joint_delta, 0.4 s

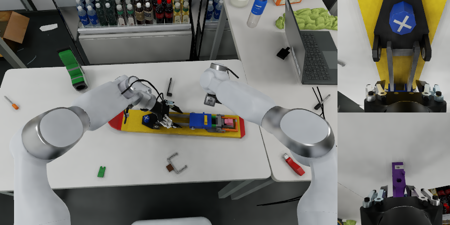R joints 23 76 -92 44 -38 7 -43, 804 -199 43, 66 -23 -71, 33 94 1, 40. L joints 148 78 -65 -53 89 15 -53, 583 -26 43, -8 -73 -68, 99 -10 0, 68. Camera 168 37 896, 47 -1 -88, -3 -100 0

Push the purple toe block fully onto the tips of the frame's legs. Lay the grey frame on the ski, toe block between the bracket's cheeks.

R494505500487499503506499 L504500495502502499503499
